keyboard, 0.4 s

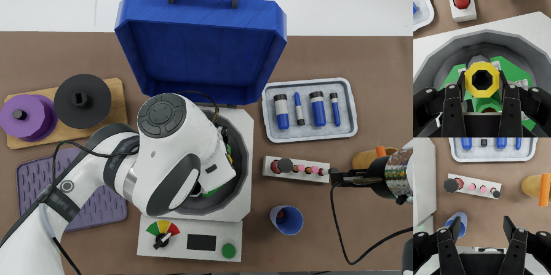R 328 580 4, 0 100 0, 100 0 7, 67. L 53 668 44, 31 94 -12, -29 -3 -96, 43. Camera 851, 2 99 16, 100 -2 0

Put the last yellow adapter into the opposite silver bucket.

R> x1 L> f9 x40
